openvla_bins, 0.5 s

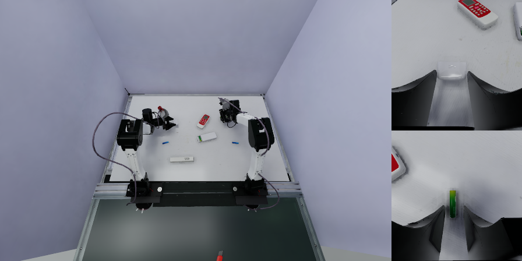R 204 -92 1152, -34 -17 93, 88 -40 25, 28. L -159 -63 1092, 88 -24 40, 42 79 -44, 48. Camera 957, 1 -52 -85

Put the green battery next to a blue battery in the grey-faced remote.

127 130 129 128 128 128 65 128 128 128 128 128 128 115
